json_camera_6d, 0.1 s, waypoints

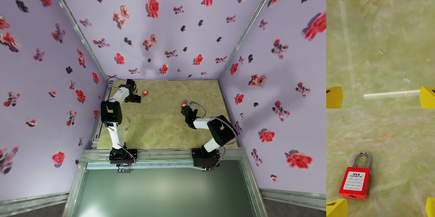R 223 -1 1036, 20 -47 86, 97 21 -10, 70. L -250 -62 1061, 2 30 95, 100 5 -3, 69. Camera 973, 0 -49 -87
{"right": {"position": [0.223, -0.001, 1.036], "rotation": [0.131, -0.855, -0.502, 0.972, 0.210, -0.105], "gripper": 0.070}, "left": {"position": [-0.250, -0.062, 1.061], "rotation": [0.056, -0.951, 0.303, 0.998, 0.048, -0.034], "gripper": 0.069}}

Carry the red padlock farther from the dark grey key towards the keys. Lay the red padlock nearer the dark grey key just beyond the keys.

{"right": {"position": [0.187, 0.014, 1.040], "rotation": [0.140, -0.858, -0.494, 0.957, 0.245, -0.155], "gripper": 0.070}, "left": {"position": [-0.225, -0.105, 1.084], "rotation": [0.281, -0.939, 0.199, 0.955, 0.254, -0.150], "gripper": 0.070}}
